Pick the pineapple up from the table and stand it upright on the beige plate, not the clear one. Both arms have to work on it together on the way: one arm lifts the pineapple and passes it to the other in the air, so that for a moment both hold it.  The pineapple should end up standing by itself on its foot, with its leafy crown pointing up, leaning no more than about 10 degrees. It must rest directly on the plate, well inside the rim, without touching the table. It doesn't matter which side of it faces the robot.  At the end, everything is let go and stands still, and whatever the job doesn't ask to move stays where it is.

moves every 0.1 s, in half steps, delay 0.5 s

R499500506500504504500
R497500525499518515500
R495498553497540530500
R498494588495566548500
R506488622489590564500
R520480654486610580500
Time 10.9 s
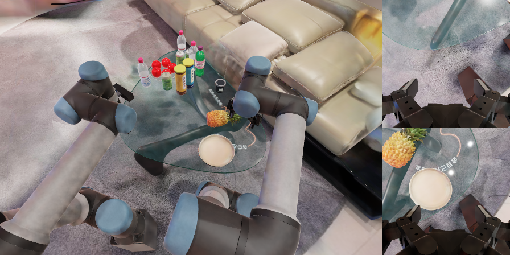C555 R550682379501600499578499438085 L424680372501600500579499438085

R539472678482624589500
R565464693477630595500
R588460695474628596500
R605458683472618591500
R607462656474602581500
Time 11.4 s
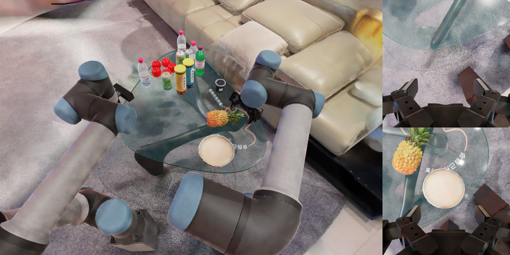C555 R550681388483599500560510421085 L424680372502600500579499438085

R592472617480576561500
R566482576486550542500
R541490544492530525500
R523496522496516513500
R511500510497508507500
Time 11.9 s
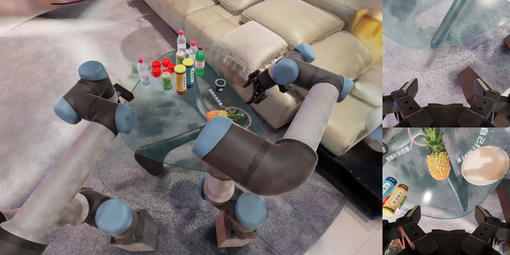C555 R559676416443581515494513401085 L424680372502600500579499438085

R506502505
R504502502
hold
hold
hold
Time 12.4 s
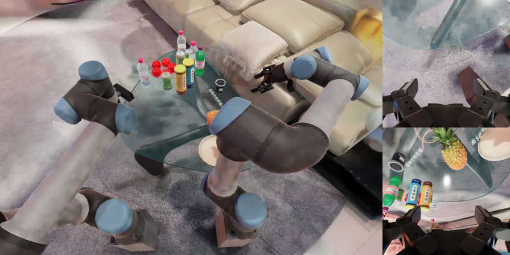C555 R568673428433569526466503406085 L424680372502600500579499438085

hold
L505498507
L522494528500506500500
L547490558500512500500
L583486595500520500500
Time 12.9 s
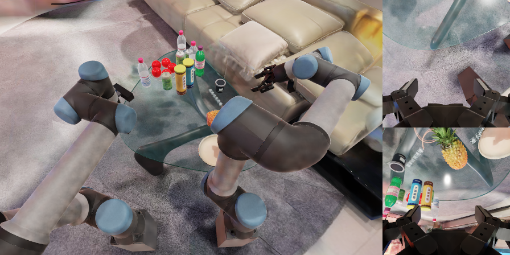C555 R569673428432568526465501406085 L424680372502600500579499438085

L622486634500528500500
L664494667500536500500
L707506692500544500500
L672510654500536500500
L704528662502538501500
L737552667502542501500
L694546631502534501500
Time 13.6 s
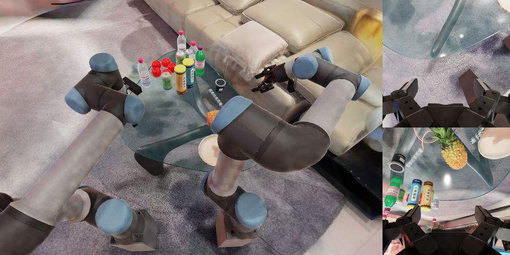C555 R569673428432568526465501406085 L433679382501600499574499433085

L735572639502540501500
L677558598500530500500
L720584606499536502500
L758614604499540502500
L714598581499534502500
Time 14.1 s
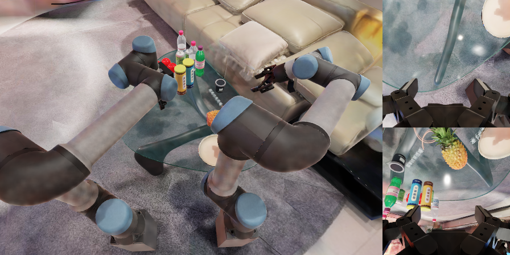C555 R569673428432568526465501406085 L458680405501600499561499421085

L745626576500538500500
L681598549500528500500
L707622544502532501500
L721642533502534501500
L679618524502528501500
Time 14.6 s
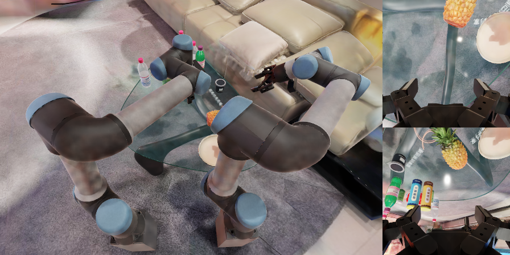C555 R569673428432568526465501406085 L494692425501600499544499410085

L686630514500528500500
L675628506500526500500
L660622499500524500500
L629600495500520500500
L587570495500514500500
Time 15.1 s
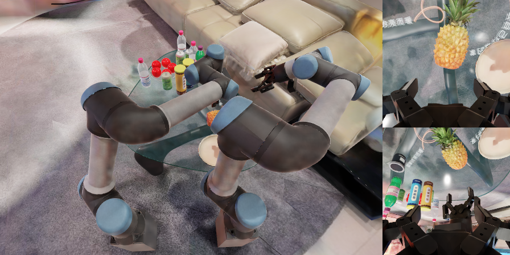C555 R569673428432569526465501406085 L526709434500600500528499404085

L551544496500508500500
L528524498
L514512498
L508508497
L505504498
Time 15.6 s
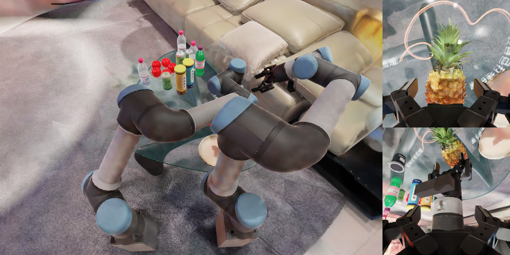C555 R569673428432568526465501406085 L550727435500600500515500401085

L504504497
hold
hold
hold
hold
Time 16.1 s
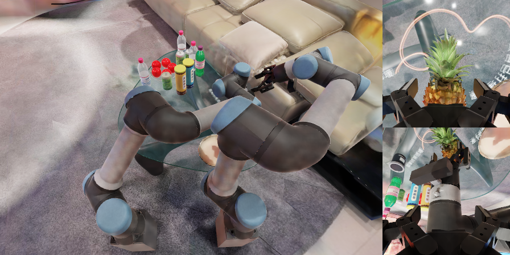C555 R569673428432568526465501406085 L555731435500600500513500401085

hold
L496532503
L493594505499502502500
L490624506
L489612504
L489582504
L490548502
L490526502
L492514503
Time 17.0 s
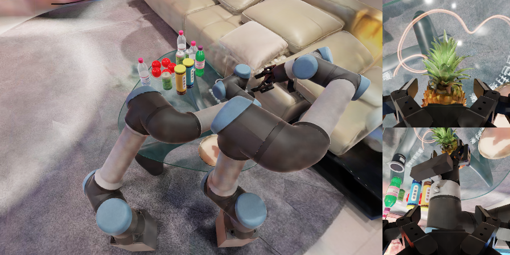C555 R569673428432568526465501406085 L556735435500600500512500401085

L492508503
L492506503
L495504502
L496502503
L497500501
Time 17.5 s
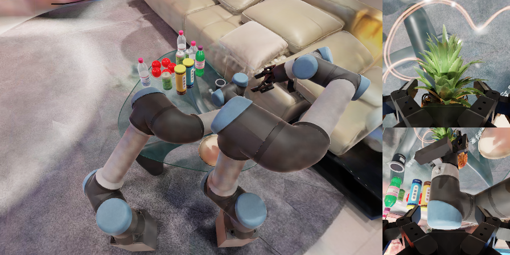C555 R569673428432568526465501406085 L555746435500600500511500401085

hold
hold
hold
L503496499
L503496499
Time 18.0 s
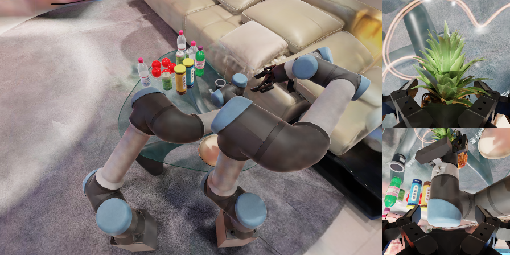C555 R569673428432568526465501406085 L554747436499600499512499401085

L503496499
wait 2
L503496499501500498460
L503496499501500498460
L503496499501500498460
L503496499
L501498498500500500460
L501498498500500500460
L501498498500500500460
L500498500500500500460
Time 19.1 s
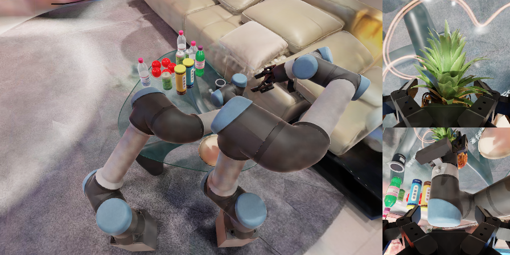C555 R569673428432568526465501406085 L554747436500600499512500401079

L500488500500500500460
L500476500
L500466500
L500456500
L502450501
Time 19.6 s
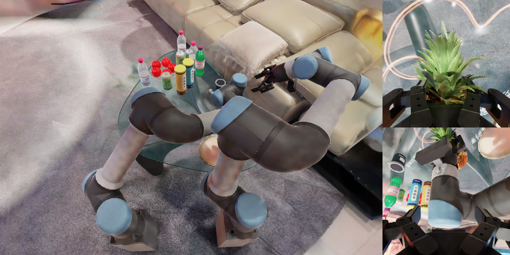C555 R569673428432568526465501406085 L554747436500600500512500401049

L502454501
L501464503
L501476503
L501484503
L501490503
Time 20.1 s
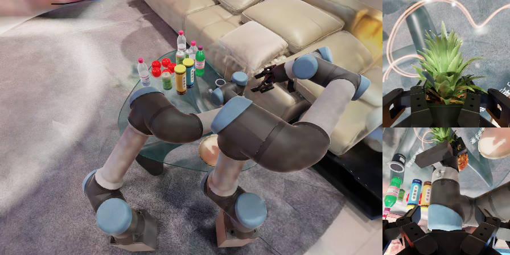C555 R569673428432568526465501406085 L554744435500600500512500401049

L501492503
L501494503
hold
hold
hold
